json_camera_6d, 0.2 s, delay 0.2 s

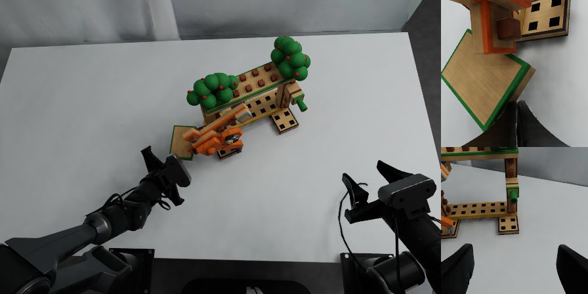R 281 53 611, -28 -62 74, 94 -31 10, 70. L -116 45 836, 35 -39 85, 49 85 19, 0. Camera 869, -8 -37 -93
{"right": {"position": [0.281, 0.053, 0.611], "rotation": [-0.171, -0.722, -0.670, 0.944, -0.315, 0.099], "gripper": 0.070}, "left": {"position": [-0.116, 0.045, 0.836], "rotation": [0.798, -0.352, -0.489, 0.490, 0.852, 0.185], "gripper": 0.000}}

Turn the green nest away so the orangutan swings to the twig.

{"right": {"position": [0.281, 0.053, 0.611], "rotation": [-0.170, -0.721, -0.671, 0.944, -0.315, 0.098], "gripper": 0.070}, "left": {"position": [-0.139, 0.037, 0.839], "rotation": [0.797, -0.349, -0.494, 0.489, 0.852, 0.188], "gripper": 0.000}}
